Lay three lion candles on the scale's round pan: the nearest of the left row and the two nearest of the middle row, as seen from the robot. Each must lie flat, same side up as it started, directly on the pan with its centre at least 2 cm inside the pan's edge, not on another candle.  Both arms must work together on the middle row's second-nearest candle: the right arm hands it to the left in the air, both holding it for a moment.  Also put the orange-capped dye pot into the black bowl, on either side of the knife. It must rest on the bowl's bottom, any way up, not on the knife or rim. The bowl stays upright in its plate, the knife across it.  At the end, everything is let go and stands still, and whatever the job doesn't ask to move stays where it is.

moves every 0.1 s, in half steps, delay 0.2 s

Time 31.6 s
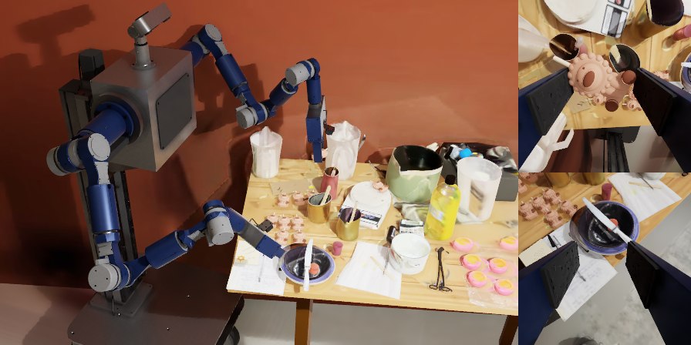C534 R510778572549577540563500422045e413754522 L549763667513599498482500402059e503738699

L596550524499494498490e519482512
L602562534501494497490e520480514
L598570540e523474515
L589574544e523472515
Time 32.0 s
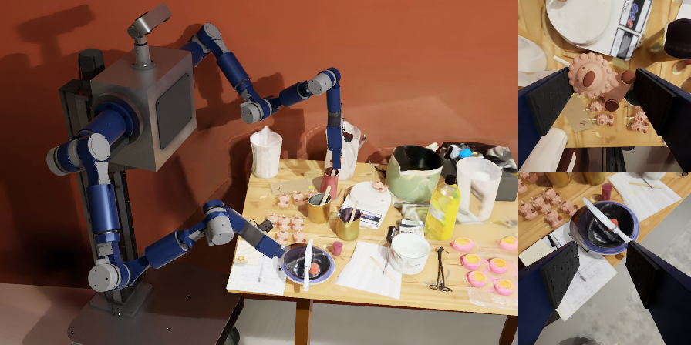C534 R510778572549577540563500422045e413754522 L566773671513599499486500401059e506735701

L573576541500502500490e520474514
L556570535500506500490e518474513
L540560526500508500490e515478511
L527546515498506501490e512480510
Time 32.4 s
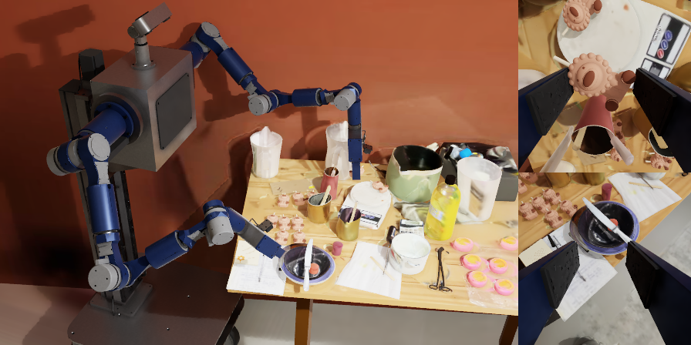C534 R510778572549577540563500422045e413754522 L583789679513599499486501401059e510730704

L516526509e508486505
L506508504e503494503
hold
hold
